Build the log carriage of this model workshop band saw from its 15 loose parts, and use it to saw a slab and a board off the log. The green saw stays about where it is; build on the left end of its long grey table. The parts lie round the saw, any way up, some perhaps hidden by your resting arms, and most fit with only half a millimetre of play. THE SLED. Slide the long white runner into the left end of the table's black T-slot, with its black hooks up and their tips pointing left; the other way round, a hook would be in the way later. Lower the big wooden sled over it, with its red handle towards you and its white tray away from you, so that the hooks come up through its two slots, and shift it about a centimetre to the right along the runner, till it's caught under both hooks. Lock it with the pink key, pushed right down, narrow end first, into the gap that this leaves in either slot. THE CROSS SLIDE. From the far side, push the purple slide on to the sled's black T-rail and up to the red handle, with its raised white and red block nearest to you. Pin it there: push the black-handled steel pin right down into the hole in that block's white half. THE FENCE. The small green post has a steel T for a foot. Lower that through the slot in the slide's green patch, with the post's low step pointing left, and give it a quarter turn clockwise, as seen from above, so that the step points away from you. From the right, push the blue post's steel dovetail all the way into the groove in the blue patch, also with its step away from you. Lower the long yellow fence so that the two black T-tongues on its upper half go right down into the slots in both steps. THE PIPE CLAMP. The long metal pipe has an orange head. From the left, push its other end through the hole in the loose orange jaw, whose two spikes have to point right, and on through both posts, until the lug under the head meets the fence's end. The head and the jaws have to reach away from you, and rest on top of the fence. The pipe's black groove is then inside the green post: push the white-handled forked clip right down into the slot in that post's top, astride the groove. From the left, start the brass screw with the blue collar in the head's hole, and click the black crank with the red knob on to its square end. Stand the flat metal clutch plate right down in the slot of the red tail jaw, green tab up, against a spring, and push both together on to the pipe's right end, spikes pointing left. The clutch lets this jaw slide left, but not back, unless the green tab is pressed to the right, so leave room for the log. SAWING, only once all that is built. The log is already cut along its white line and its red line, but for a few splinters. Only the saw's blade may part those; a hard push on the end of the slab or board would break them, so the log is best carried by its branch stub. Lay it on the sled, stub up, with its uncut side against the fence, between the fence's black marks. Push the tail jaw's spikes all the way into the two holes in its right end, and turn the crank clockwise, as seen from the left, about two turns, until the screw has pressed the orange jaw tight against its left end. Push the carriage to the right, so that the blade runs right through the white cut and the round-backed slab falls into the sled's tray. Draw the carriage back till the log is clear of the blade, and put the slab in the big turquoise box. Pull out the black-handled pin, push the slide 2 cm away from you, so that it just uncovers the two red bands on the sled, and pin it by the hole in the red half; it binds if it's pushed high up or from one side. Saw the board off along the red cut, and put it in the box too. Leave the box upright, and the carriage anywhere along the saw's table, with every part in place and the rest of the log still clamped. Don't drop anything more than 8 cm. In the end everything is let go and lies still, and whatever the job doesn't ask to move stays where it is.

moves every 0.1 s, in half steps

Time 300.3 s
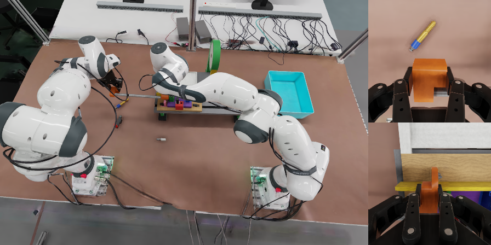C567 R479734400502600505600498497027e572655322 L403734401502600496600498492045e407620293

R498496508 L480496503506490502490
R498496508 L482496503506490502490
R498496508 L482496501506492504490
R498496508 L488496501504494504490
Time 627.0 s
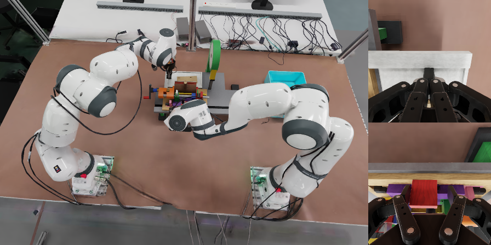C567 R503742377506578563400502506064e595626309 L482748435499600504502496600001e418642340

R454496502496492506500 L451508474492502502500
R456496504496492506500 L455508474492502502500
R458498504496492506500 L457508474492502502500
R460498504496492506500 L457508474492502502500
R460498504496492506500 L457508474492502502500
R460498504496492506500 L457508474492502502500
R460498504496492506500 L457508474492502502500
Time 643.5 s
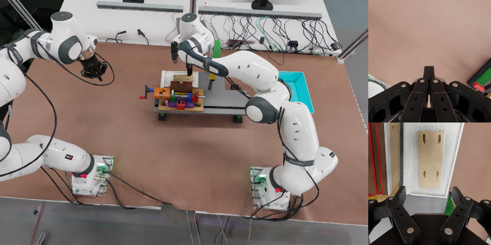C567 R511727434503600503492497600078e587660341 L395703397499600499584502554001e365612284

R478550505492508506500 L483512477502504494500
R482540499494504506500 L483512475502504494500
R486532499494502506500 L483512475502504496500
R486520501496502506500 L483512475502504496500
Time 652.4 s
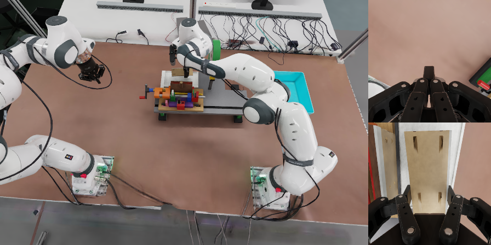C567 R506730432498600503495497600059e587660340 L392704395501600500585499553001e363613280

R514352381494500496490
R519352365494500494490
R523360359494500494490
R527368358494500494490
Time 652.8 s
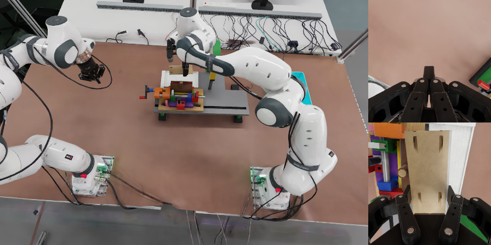C567 R505709417498600502496498600059e591643331 L392704395501600500585499553001e363613280

R529382366496500494490
R530394374496500496490
R534408388
R539418398
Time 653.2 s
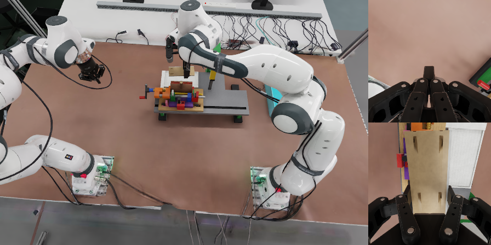C567 R507693401498600502497498600059e597631320 L392704395501600500585499553001e363613280

R550432411
R554440421
R563452433
R571462440498500496490
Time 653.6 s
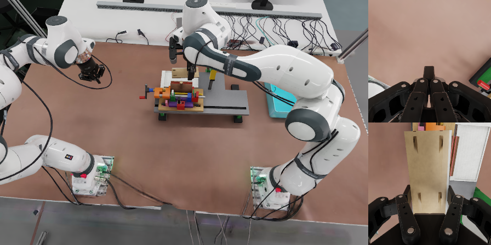C567 R512684392499600501497499600059e603624312 L392704395501600500585499553001e363613280

R584474452
R594482459
R609496473
R619508484500496498490
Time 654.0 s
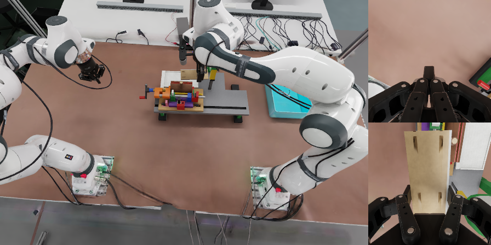C567 R524683388500600500500500600059e610619305 L392704395501600500585499553001e363613280

R634526499
R645540509500496500490
R653552516
R659558522
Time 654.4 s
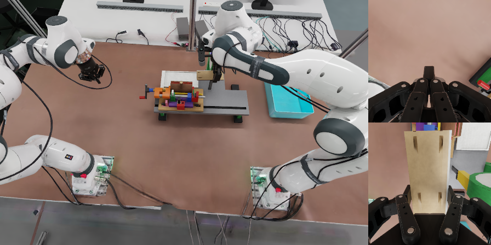C567 R544689392501600499501501600059e618615299 L392704395501600500585499553001e363613280

R659562524502496502490
R657560524
R655560522
R651558522
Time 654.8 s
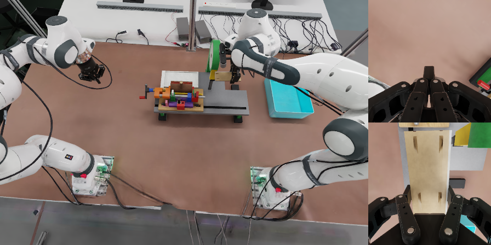C567 R569700399501600499502501600059e624613295 L392704395501600500585499553001e363613280

R649556523502494500490
R647556525
R648556529502494500490
R648556531502494500490
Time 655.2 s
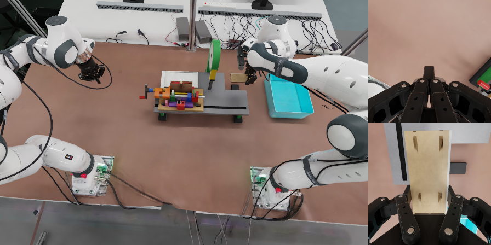C567 R592711405500600499504501600059e627613295 L392704395501600500585499553001e363613280

R648556533502494500490
R646558537502492498490
R644562541500492498490
R643566547500492498490
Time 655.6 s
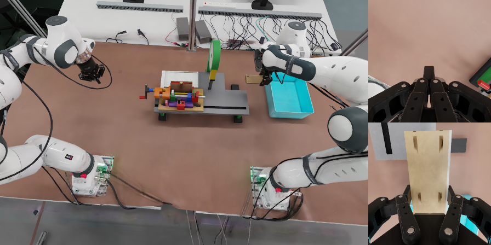C567 R616720410499600500505500600059e630613297 L392704395501600500585499553001e363613280

R643568551500492498490
R643570553500492498490
R641570555498492498490
R639566557498494500490
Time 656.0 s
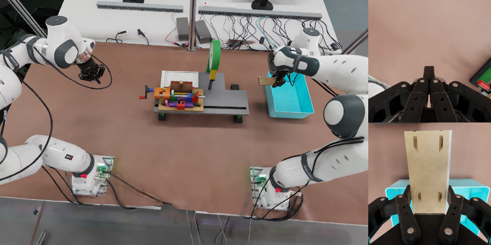C567 R640731415500600500506500600059e632616306 L392704395501600500585499553001e363613280

R639566563498494500490
R639568565498492500490
R635570565498492500490
R627572564498492500490
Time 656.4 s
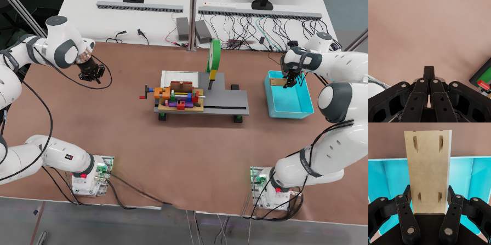C567 R662741421500600500507500600059e636621318 L392704395501600500585499553001e363613280

R613572560498492500490
R601572557498492500490
R581572552500492500490
R566570547500492500490
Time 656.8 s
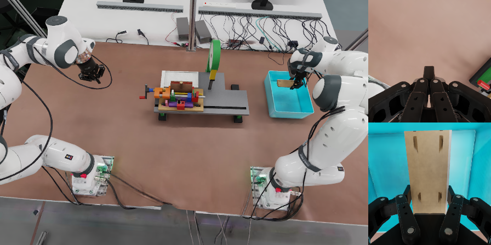C567 R679752426501600499508501600059e640629329 L392704395501600500585499553001e363613280

R546570540500490502490
R532568534500490502490
R513576529500490502490
R501584524500490502490
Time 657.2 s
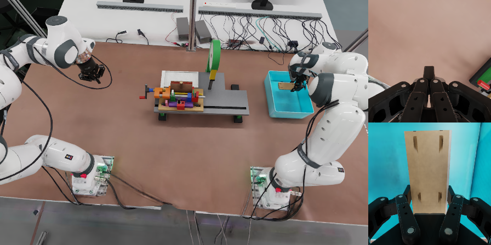C567 R685763428501600499508501600059e642635336 L392704395501600500585499553001e363613280

R493586520500490504490
R491584518500490504490
R493570518500490504490
R493558520500492504490
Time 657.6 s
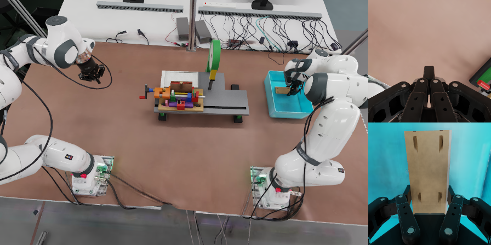C567 R685776428502600498508502600059e643641341 L392704395501600500585499553001e363613280

R491540520502492504490
R491526520502492504490
R489514519502490504490
R489506519502490506490
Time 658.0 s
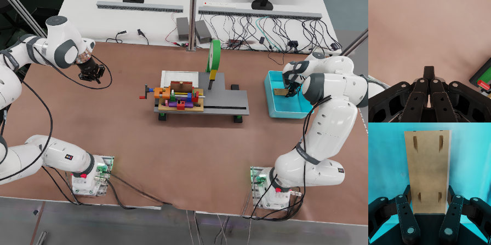C567 R685780429502600498508501600059e644644344 L392704395501600500585499553001e363613280

R489502517502490506490
R491500516502492506490
R491502514500492504490
R489502515500492504490
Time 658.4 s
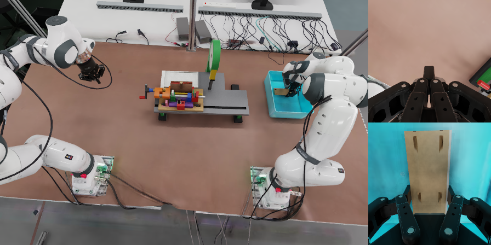C567 R685780429502600499508501600059e644644344 L392704395501600500585499553001e363613280

R489502515500490504490
R489502515500490504490
R489502515500490504490
R489502515500490504490
R487504513500490504490
R491504510500492504490
R494504506
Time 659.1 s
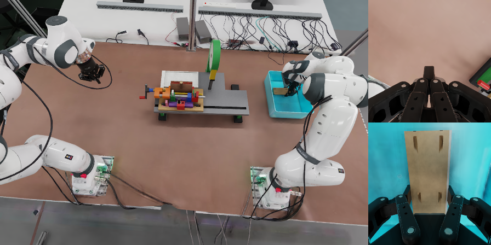C567 R684780430501600500505500600059e644644344 L392704395501600500585499553001e363613280

R498502502
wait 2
R496500502
R496500502
hold
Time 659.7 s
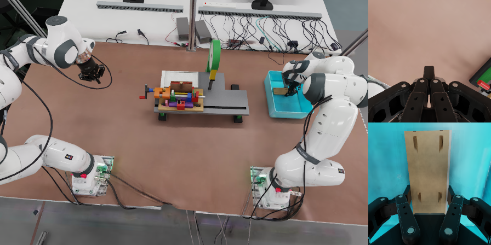C567 R684780431501600500505500600059e644644344 L392704395501600500585499553001e363613280

hold
R498502500500500502514
R500500500500500500514
R500500498500500500514
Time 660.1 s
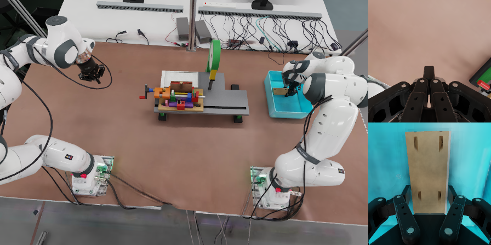C567 R684780431501600500505500600068e645644344 L392704395501600500585499553001e363613280

R500500500500500500509
R500492498
R500486498
R500468498
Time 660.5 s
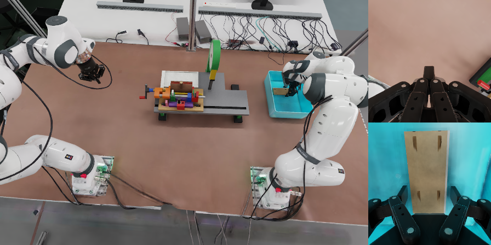C567 R684780431501600500505500600072e645644344 L392704395501600500585499553001e363613280

R498452496
R498428492
R497408488
R499396484
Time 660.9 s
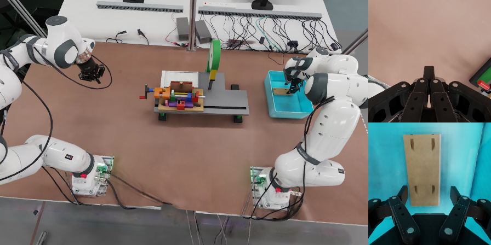C567 R684772433499600501505499600072e644641341 L392704395501600500585499553001e363613280

R499392480
R499406478
R501420476496500494500
R501440476494500494500
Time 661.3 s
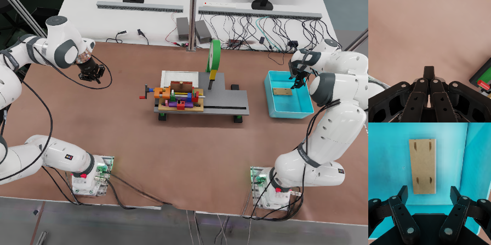C567 R684759434498600502504498600072e644636336 L392704395501600500585499553001e363613280

R501454476494502494500
R501464476494502494500
R501470478494502494500
R501476480494502492500
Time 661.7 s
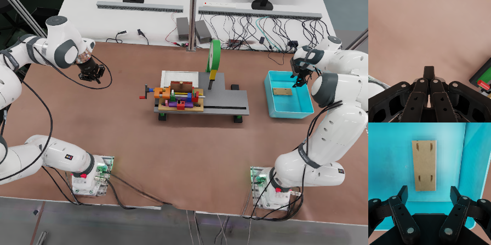C567 R684755433498600502504498600072e644634335 L392704395501600500585499553001e363613280

R501482480496502492500
R501486482496502492500
R501488480496502494500
R503488480496504494500
R503488480496504494500
R503488480496504494500
R501488480496504494500
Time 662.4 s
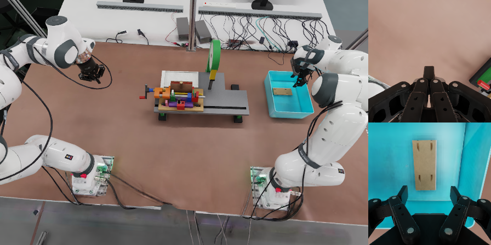C567 R684754433498600502504498600072e644633334 L392704395501600500585499553001e363613280

R501488480496502494500
R499490482496502494500
R497492482496502494500
R497492482496502496500
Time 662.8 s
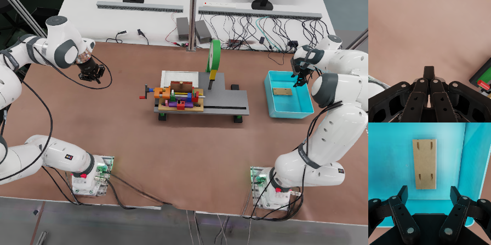C567 R684753433499600502504498600072e643633334 L392704395501600500585499553001e363613280

R497492482496502496500
R499492482496502496500
R499492482496502496500
R499492482496502496500
R499492482496502496500
R499492482
R499492484
R499492486
